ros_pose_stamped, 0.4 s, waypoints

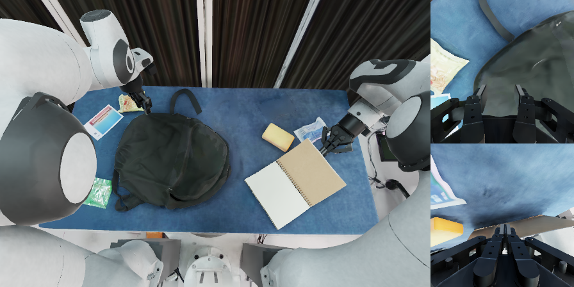R 396 -377 68, -57 55 -61, -80 -55 26, 1. L 506 273 134, -14 -9 -99, -63 -76 16, 38. Camera 95 11 844, 37 0 -93, 5 -100 2
right_pose: {position: {x: 0.3958, y: -0.3768, z: 0.0679}, orientation: {x: -0.767, y: 0.467, z: 0.429, w: 0.094}}
right_gripper: {position: 0.0013}
left_pose: {position: {x: 0.5056, y: 0.2728, z: 0.1341}, orientation: {x: 0.938, y: -0.337, z: -0.051, w: 0.065}}
left_gripper: {position: 0.0383}

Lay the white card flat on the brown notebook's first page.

right_pose: {position: {x: 0.3960, y: -0.3769, z: 0.0679}, orientation: {x: -0.767, y: 0.467, z: 0.429, w: 0.095}}
right_gripper: {position: 0.0004}
left_pose: {position: {x: 0.4547, y: 0.4128, z: 0.1256}, orientation: {x: 0.931, y: -0.302, z: -0.063, w: 0.193}}
